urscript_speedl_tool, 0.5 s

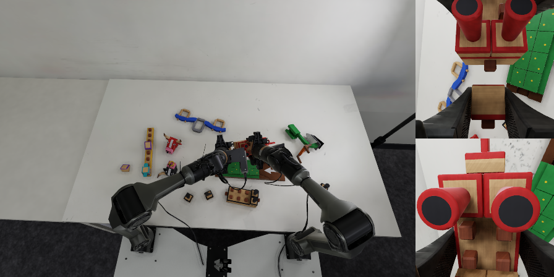R 168 834 416, -26 78 58, 11 62 -78, 65. L 67 817 392, 25 79 56, 13 55 -83, 31. Camera 996, -1 88 48, 100 1 0

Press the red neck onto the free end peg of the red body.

speedl(in_tool([0.000, 0.000, 0.000, 0.00, 0.00, 0.00]), a=5) # right
rq_move(191) # right
speedl(in_tool([0.016, 0.005, 0.007, 0.00, 0.00, 0.00]), a=5) # left
rq_move(255) # left
